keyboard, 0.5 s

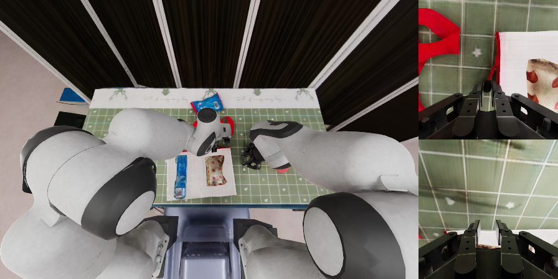R 178 808 207, -48 87 -4, 9 0 -100, 24. L 30 829 298, 11 99 1, 6 1 -100, 12. Camera 855, 0 93 37, 100 0 0

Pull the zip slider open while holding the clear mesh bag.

L> d31 s3 x12
